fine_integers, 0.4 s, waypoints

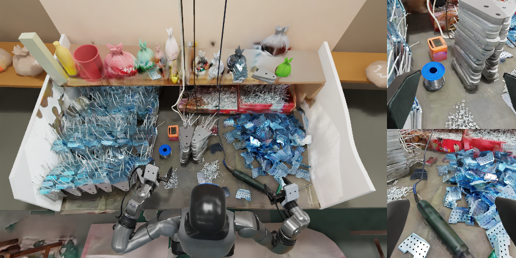R 166 -278 206, 89 35 -30, 36 -93 -2, 82. L 224 195 199, 89 -31 -33, -32 -95 2, 82. Camera -107 45 1157, 47 2 -88, 4 -100 0
16572,-27804,20586,-23159,-4152,-16990,8180,22423,19523,19884,23704,-3738,16840,8180

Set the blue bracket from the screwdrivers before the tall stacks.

17750,-30245,19209,-23159,-4152,-16990,8180,22423,19523,19884,23704,-3738,16840,8180
